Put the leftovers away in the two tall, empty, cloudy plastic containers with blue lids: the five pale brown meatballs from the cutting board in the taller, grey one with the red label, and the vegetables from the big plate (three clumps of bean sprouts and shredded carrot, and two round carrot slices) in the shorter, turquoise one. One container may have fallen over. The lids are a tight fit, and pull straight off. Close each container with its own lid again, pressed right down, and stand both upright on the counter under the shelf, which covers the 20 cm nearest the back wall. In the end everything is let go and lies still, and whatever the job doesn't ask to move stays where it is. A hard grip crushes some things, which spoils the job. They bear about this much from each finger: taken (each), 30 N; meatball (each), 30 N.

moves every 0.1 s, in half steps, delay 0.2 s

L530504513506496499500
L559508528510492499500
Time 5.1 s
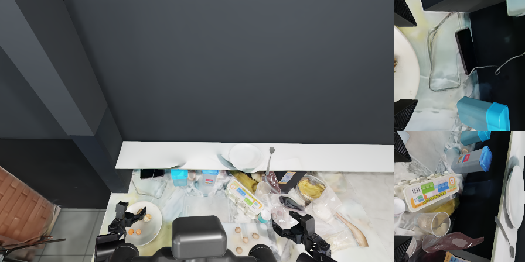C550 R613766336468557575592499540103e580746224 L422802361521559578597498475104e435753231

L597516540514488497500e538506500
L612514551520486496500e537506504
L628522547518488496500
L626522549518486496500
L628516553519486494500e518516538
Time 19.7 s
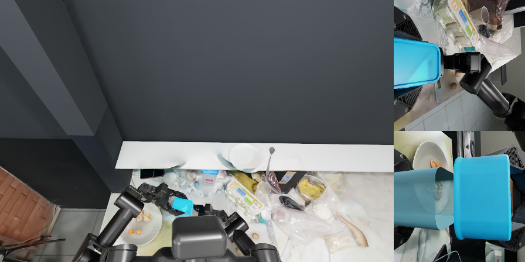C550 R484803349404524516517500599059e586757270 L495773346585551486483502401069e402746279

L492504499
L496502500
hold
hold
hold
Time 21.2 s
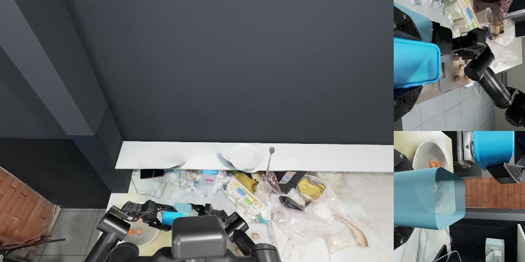C550 R484803349404524516517500599059e586757270 L482773327585552497495503400069e397741250

L484622463494496501490
L489620475
L492618483498496498490
L493618487
L495602488
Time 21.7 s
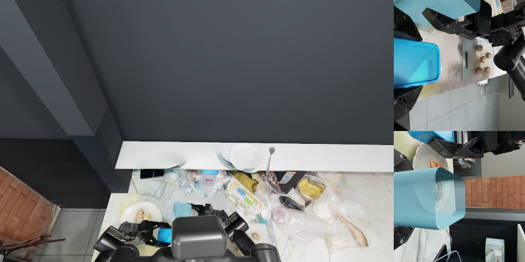C550 R484803349404524516517500599059e586757270 L476801315585553500499501400069e401740238

L495584494
L498560502
L501542506
L503518506
L502506504
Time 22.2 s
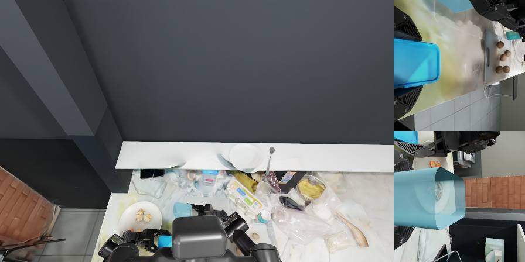C550 R484803349404524516517500599059e586757270 L474823313585553500500500400069e407746242

hold
hold
R493502507511508493490 L500502502500498502522
R487504511525516487490 L498502502500498502522
R477504508538520482490 L498500498500500500519
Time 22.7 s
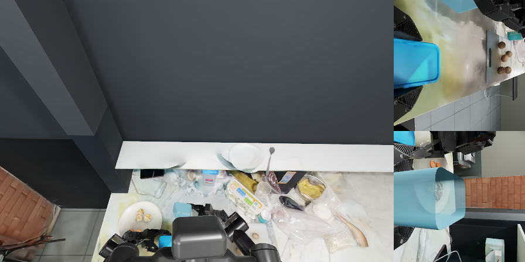C550 R484803350405525518518497598059e586757269 L475824313585553500500501400070e408747243

R471508509546524477490 L498498500500500500508
R461502508546526479490 L488468501
R457506511544526479490 L476438502
R449508511546526479490 L474408499500500500471
R443510514546526477490 L481390494498500500471
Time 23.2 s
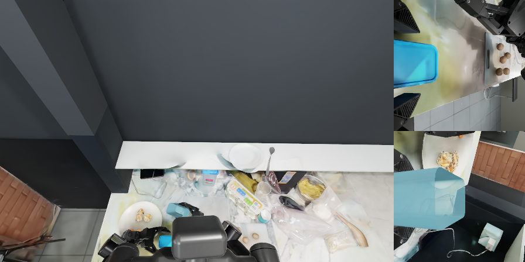C550 R478806355419530550535455582059e582758262 L473820314585553501501501400090e406745241

R437514513544526477490 L459402510499498508477
R431514515544526479490 L433422529500496516491
R439514512536520482490e427506530 L407458550500492522500
R451510509527516485490e442502538 L392488562499490524500
R475504507515506490490 L384500566499490524500
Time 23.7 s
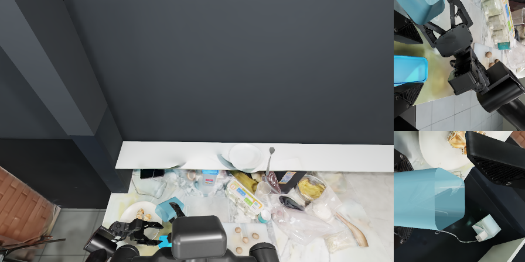C550 R465809361441516579538419545059e565761260 L461798319581559503504500400061e396734237

R484498500 L383498573500490524500
L385498574499490524500
Re512500519 L385498574499490526500
Re517500524 L423528570500490522500
R498496500 L462558562502492518500
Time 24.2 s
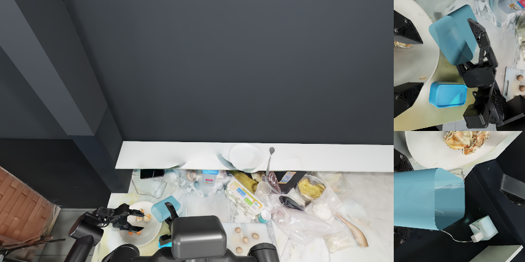C550 R460810362446512583535414536059e558762265 L432798335566575508514499401061e389730246

L510568535499498508500
L535558523
L527532511
Re510500517 L513506505
Re510500515 L500498504
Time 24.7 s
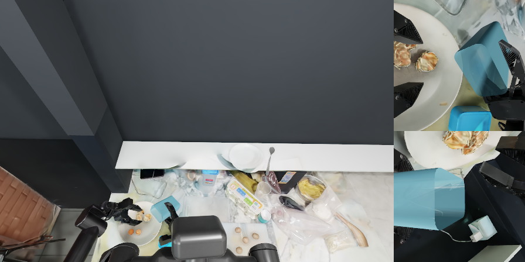C550 R460810362445512583535413535059e560762267 L428812345557581510518500402061e388733256

hold
hold
hold
hold
hold
hold
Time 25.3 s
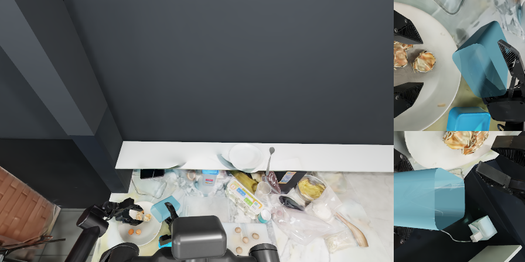C550 R460810362445512583535413535059e561762269 L429812346558581510518500402061e389734257

hold
hold
L513518505
L523536508
L531546507
L531548511502500498500
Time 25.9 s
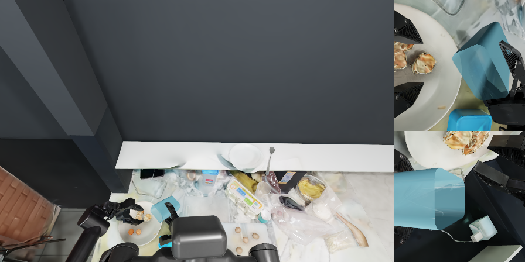C550 R460810362446512583535413535059e561762269 L430814346557581511518501402061e390735258

L525540509
L518534502
L508518501500500500460
L504506500498500500460
L500500500500500500460
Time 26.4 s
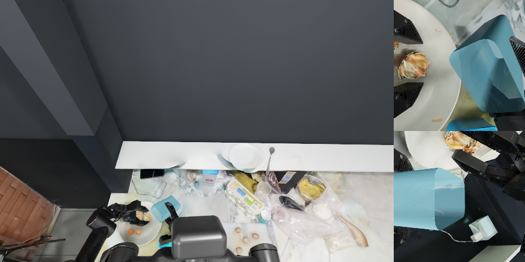C550 R460810362446512583535413535059e561762269 L435824348558581512518501402056e394740261

L502502498500500500468
L502502496498500500473
L502502496498500500473
L502502498500500500473
hold
